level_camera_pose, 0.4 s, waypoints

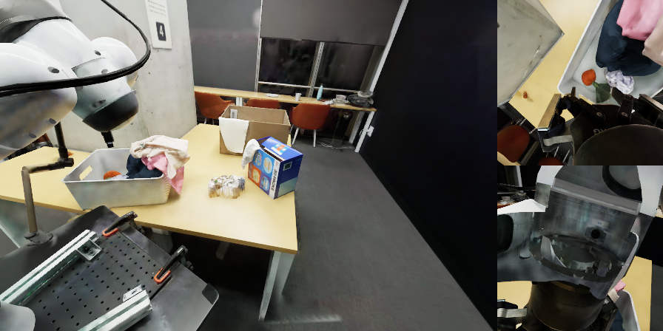R -621 394 790, -15 98 16, 62 21 -75, 87. Camera 645, 3 52 85, 100 -7 0
R345598448485598516562521425087

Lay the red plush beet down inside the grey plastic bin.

R344599448485598516562522425087
